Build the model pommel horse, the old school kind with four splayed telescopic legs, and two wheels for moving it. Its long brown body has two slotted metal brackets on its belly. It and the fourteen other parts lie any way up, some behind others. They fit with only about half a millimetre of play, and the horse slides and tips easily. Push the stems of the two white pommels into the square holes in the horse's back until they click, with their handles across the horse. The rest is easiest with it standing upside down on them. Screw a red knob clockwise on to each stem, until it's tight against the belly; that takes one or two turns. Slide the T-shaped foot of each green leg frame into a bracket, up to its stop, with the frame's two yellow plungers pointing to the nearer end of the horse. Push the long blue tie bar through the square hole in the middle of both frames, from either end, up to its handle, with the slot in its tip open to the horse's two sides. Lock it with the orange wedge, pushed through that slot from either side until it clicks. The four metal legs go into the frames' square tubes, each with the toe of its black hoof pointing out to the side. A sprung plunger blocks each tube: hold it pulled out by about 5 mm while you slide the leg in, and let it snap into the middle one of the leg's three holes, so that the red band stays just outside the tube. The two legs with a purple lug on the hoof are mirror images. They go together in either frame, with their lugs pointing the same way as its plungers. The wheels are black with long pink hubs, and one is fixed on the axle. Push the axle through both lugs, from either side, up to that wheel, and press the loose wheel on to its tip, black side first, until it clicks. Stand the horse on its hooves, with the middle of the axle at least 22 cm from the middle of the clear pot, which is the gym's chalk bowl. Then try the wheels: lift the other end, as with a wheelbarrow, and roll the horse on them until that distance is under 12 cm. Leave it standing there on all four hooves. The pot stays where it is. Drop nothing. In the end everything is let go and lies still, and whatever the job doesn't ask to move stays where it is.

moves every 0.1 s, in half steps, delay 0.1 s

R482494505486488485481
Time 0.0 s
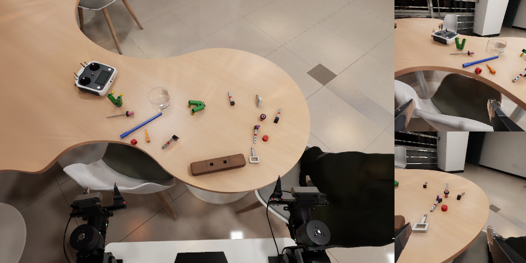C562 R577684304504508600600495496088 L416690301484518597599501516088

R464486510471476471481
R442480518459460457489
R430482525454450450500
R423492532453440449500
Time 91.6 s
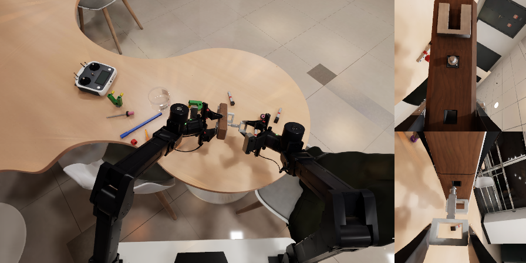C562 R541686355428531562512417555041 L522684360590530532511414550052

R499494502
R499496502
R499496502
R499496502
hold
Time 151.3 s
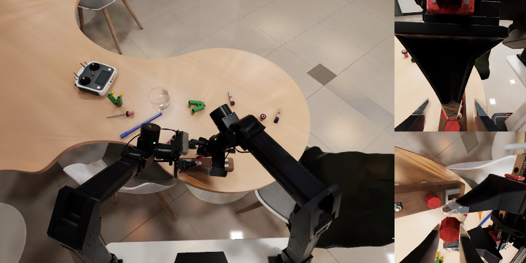C562 R500684325447585498415447499022 L502685325596529501501500400064

L498502499500500500507
hold
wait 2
L461498500499498504500
L421492502500498507500
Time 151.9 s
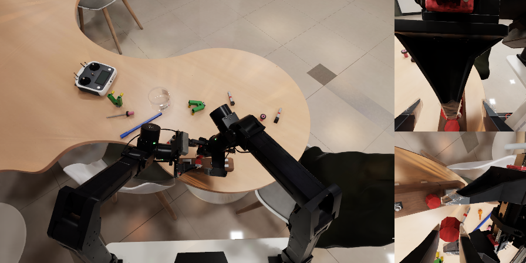C562 R500683325447585498415447499022 L500685325596529501501500400071

R512518501498504482490 L393524505500498522500
R526534501499506463490 L392558499500500532500
R544550499498508446490 L417592490497502532500
R559554499498508436490 L440608488494504527500
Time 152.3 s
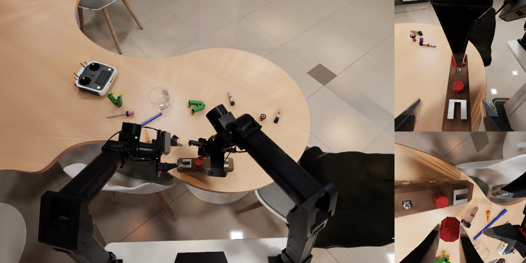C562 R503687325463593500407463500022 L481692326591542504504501400071

R558542501500506440490 L472592491496504517500
R553532497501502445490 L486574493496502509500
R534532499501502467490 L497540498
R520540499500502483490 L497520501
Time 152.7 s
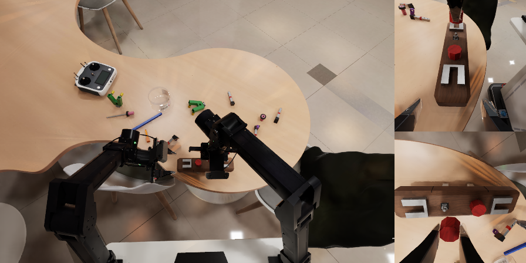C562 R511693325494600502400494501022 L477705324588548501501499400071

R509530501500502493490 L497508501
R502516504 L497508498
R501508503 L497508498
R502508501 L497508498
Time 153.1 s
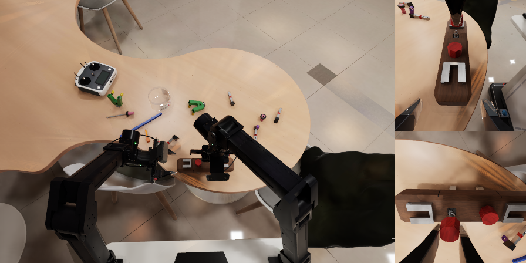C562 R512696325496600503400496502022 L477705325588548501501500400071

R503508499 L498508499
R503508499 L498506499
R503506499
hold
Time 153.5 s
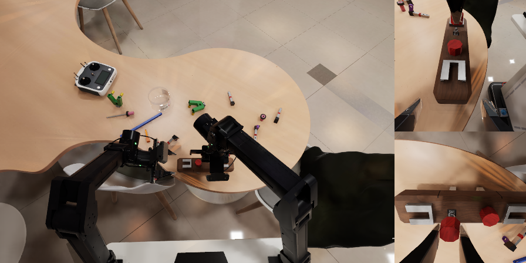C562 R512697325497600502400497502022 L477706324587549501501499400071

hold
hold
L516510501
L532518503
L538522501
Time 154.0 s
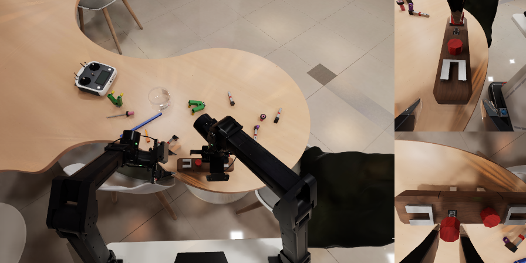C562 R512697325497600502400497502022 L478707324587549501501499400071

L532518503
L524512504
L518508505
L511504502
